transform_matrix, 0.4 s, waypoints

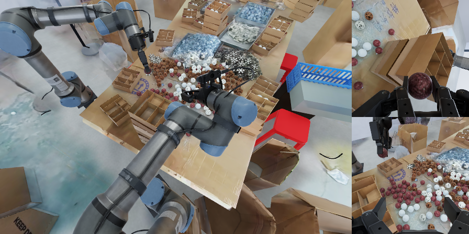R 391 -307 467, 21 83 -52, 97 -26 -3, 87. L 345 -33 407, -19 -73 -66, -35 -58 74, 36. Camera 34 -604 987, 34 38 -86, 75 -67 0
right matrix: 0.155 0.965 0.210 0.391 0.492 -0.260 0.831 -0.307 0.856 -0.026 -0.516 0.467; gripper: 0.087
left matrix: 0.919 -0.346 -0.190 0.345 -0.369 -0.580 -0.726 -0.033 0.141 0.738 -0.660 0.407; gripper: 0.036

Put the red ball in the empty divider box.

right matrix: 0.313 0.892 0.326 0.384 0.597 -0.452 0.663 -0.405 0.739 -0.013 -0.674 0.466; gripper: 0.088
left matrix: 0.714 -0.658 -0.239 0.266 -0.672 -0.547 -0.499 0.052 0.197 0.517 -0.833 0.351; gripper: 0.000
